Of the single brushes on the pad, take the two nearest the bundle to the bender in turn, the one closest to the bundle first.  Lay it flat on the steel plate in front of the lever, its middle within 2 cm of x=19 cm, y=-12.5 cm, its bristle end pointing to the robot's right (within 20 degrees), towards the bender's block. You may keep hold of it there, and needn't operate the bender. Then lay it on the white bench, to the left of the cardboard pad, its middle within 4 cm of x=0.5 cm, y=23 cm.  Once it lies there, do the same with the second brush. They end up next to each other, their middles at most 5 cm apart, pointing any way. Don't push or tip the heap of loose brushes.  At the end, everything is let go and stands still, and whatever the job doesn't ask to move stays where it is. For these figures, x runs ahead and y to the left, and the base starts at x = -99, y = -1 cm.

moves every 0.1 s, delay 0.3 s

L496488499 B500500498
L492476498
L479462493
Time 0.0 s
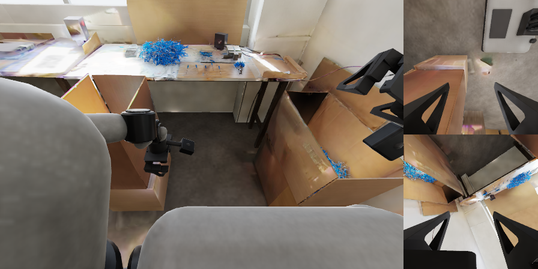C546 R581543318498564577415459532089e613568223 L469616324499600503501503400089e416528268

L468454491
L454452487e506451439
L449452485e512457433
L446453484
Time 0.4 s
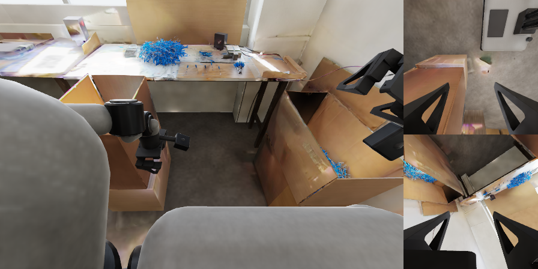C546 R581543318498564577415459532089e613568223 L464606322500600502500502400089e415520259

L443453485
L444456482
L442457481
L447462483
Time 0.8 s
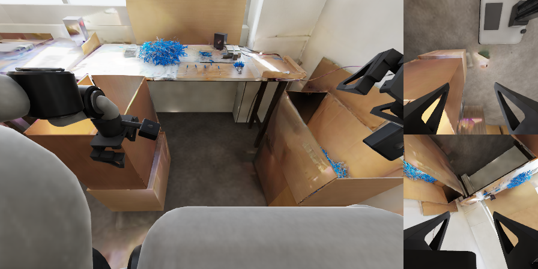C546 R581543318498564577415459532089e613568223 L446588315500600503499503400089e419505235

L452466483
L464475487
L473481490
L487490495
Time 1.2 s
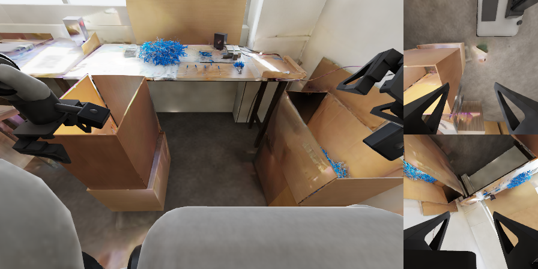C546 R581543318498564577415459532089e613568223 L425572308500600503500503400089e425501218

L495495499
hold
hold
hold
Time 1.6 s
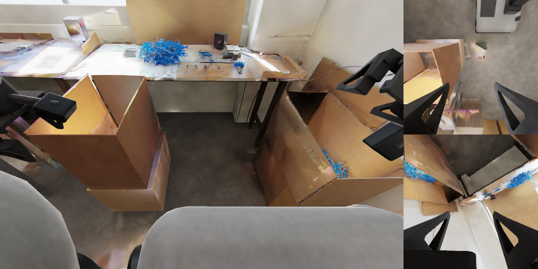C546 R581543318498564577415459532089e613568223 L416566305499600503501503400089e427501213

Re500500500
R501499501e500500502
R502498503500500502500e501501504
R503496505501499504500e502502506
R504494506501499504500e502502507
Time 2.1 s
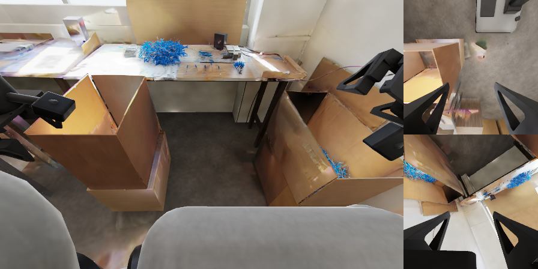C546 R581543318498564577415459532089e613568223 L416566305499600503501503400089e427501213

R506492507501500505500e502502509
R507491509502499506500e503503511
R507490510502499507500e503503513
R508488511502499508500e503503515
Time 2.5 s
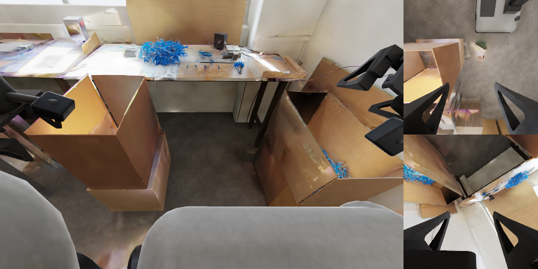C546 R581542320493564577416455530089e614569225 L416566305499600503501503400089e427501213

R507487513502498508500e504502517
R507486514502498508500e504502519
R506485515502497509500e504501520
R504484516502496509500e504500522
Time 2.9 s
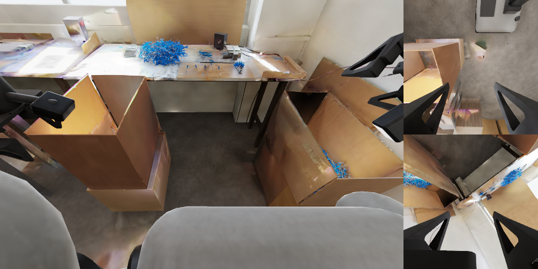C546 R583539325485562577420446528089e615570231 L416566305499600503501503400089e427501213

R504484517502496510500e504499523
R501483517502495509500e504498524
R499483518501494509500e503497526
R496482519501493509500e503495528
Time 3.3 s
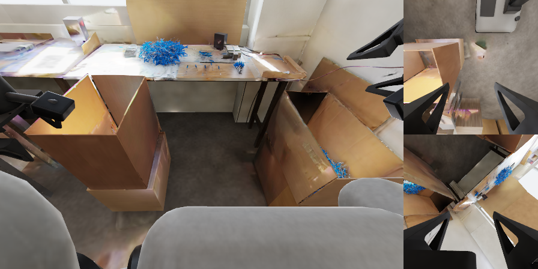C546 R585535331473559576427436524089e617570239 L416566305499600503501503400089e427501213

R493482519501493509500e502493528
R490482519500492508500e502491529
R486481520499491507500e501489530
R483480519499491506500e500486530
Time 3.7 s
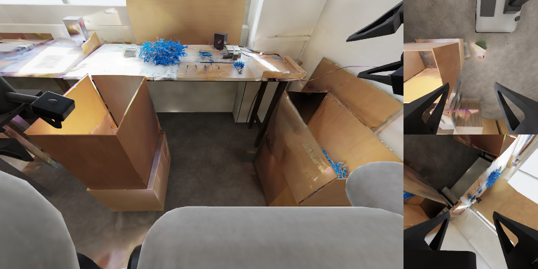C546 R583530339458555573435426518089e618568249 L416566305499600503501503400089e427501213

R479481517499490506500e499485529
R475483517498490505500e498483529
R472483516498489503500e497480529
R468482513497489502500e496477528
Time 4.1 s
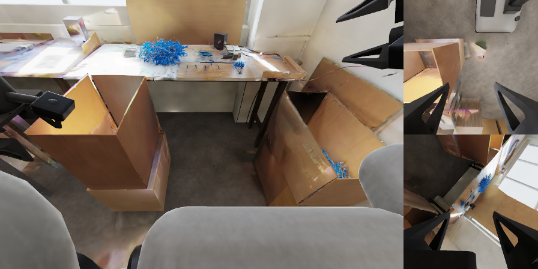C546 R576524347443551564441420512089e619564261 L416566305499600503501503400089e427501213

R465483510497489501500e495476527
R461487508496488499500e494474525
R460490506496489497500e492472523
R459491503496489496500e491471521
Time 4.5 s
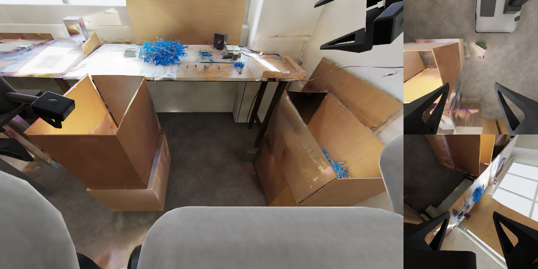C546 R564519353431552551444418508089e618556272 L416566305499600503501503400089e427501213

R458493499496489495500e490469519
R459498497496490493500e489469516
R460501494496490491500e489468514
R461504492496491490500e488467512
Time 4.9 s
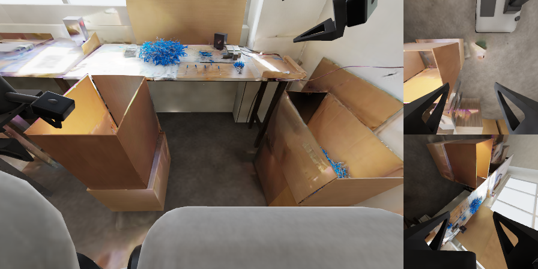C546 R547518355426558534440420505089e614545281 L416566305499600503501503400089e427501213

R464507490496492489500e487467509
R468510488496493488500e487468507
R472513488496494487500e486469504
R477517488496495486500e486469502
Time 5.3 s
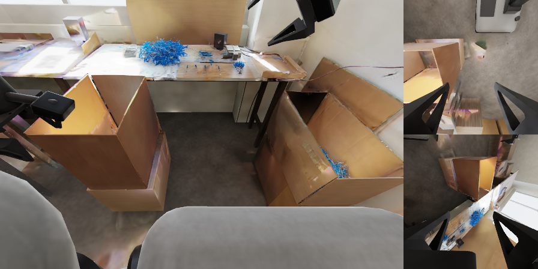C546 R531521352430569519430429503089e610533286 L416566305499600503501503400089e427501213

R482519488497496486500e486470500
R487520489498497485500e487471498
R491520489498497485500e486472496
R495520489498498485500e487474495
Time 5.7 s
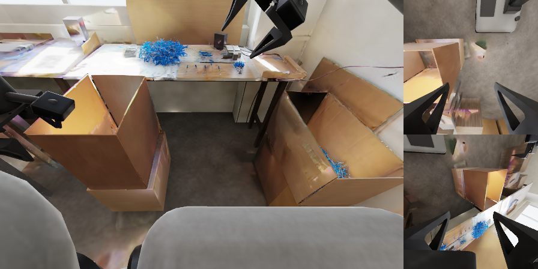C546 R520529347443582507418443502089e605521287 L416566305499600503501503400089e427501213

R501520491499499485500e488476493
R505520492499500486500e488477492
R508519494499501486500e489479492
R510517494500501487500e489481492
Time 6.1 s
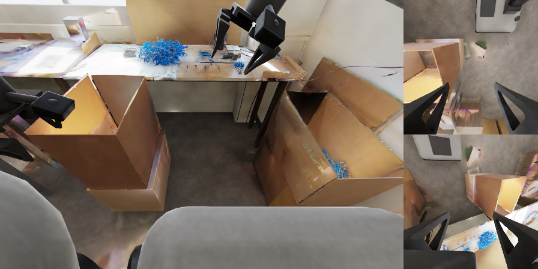C546 R517539342461592501408461502089e600511286 L416566305499600503501503400089e427501213

R512515495500501488500e490483491
R514513497500501489500e491484491
R514511498501502490500e491486492
R513510497501502490500e493488492
